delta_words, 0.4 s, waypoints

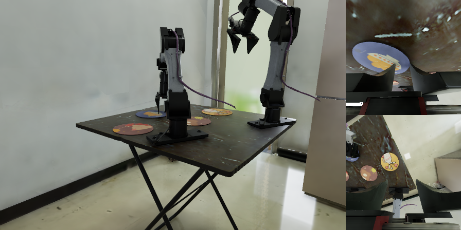R 346 -28 1307, -23 86 45, 90 1 44, 87. L -43 275 1215, -6 100 -3, 100 6 1, 44. Camera 289, 0 23 97, 100 -1 0

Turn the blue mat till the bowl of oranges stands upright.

L left 7 down 34 near 2 tipnear 4 ccw 36 tipright 1 close 3
